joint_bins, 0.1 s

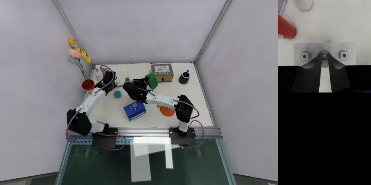R joints 62 105 85 -14 78 -60, 336 -35 290, 95 -30 -11, -12 -2 -99, 3. L joints -19 77 61 -31 -28 -27, 351 259 190, 72 25 -64, 33 -94 1, 16. Camera -170 0 962, 50 3 -87, 0 -100 -3

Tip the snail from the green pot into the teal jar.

128 128 128 128 128 128 0 128 128 128 128 128 128 0
